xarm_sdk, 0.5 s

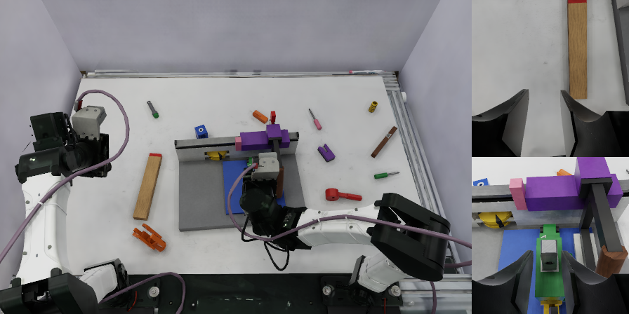R 278 -44 138, 98 6 -19, 5 -100 -3, 31. L 271 345 201, 64 -10 -76, -15 -99 0, 35. Camera -168 9 954, 52 0 -86, -1 -100 0
right.set_servo_cartesian([278.1, -44.5, 138.3, -170.6, -78.8, -6.3])
right.set_gripper_position(293)
left.set_servo_cartesian([270.9, 344.6, 201.1, -179.8, -40.3, -9.0])
left.set_gripper_position(337)

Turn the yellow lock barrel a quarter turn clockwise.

right.set_servo_cartesian([258.1, -47.4, 159.7, -174.5, -78.6, -2.3])
right.set_gripper_position(301)
left.set_servo_cartesian([270.9, 344.8, 201.1, -179.9, -40.2, -8.9])
left.set_gripper_position(339)
